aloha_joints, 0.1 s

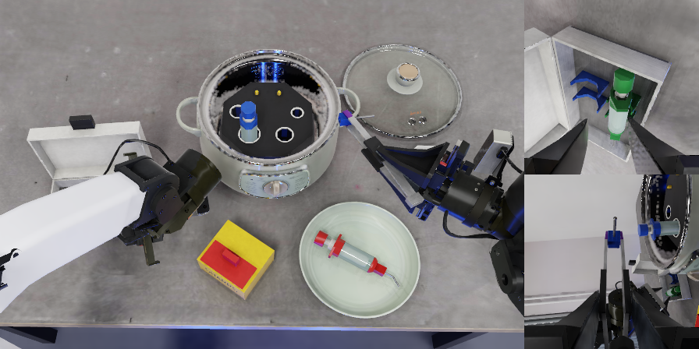R joints 4 67 29 35 -56 91, 303 -136 234, 51 86 -6, -10 -1 -100, 24. L joints -35 93 58 -53 -39 36, 288 236 73, 35 51 -79, -85 -19 -50, 30. Camera -1 5 754, 47 2 -88, 4 -100 0
[-0.608, 1.629, 1.021, -0.925, -0.682, 0.634, 0.35, 0.067, 1.164, 0.506, 0.616, -0.972, 1.584, 0.27]

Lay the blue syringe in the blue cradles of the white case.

[-0.627, 1.608, 1.103, -0.986, -0.645, 0.521, 0.35, 0.065, 1.157, 0.506, 0.613, -0.982, 1.582, 0.13]
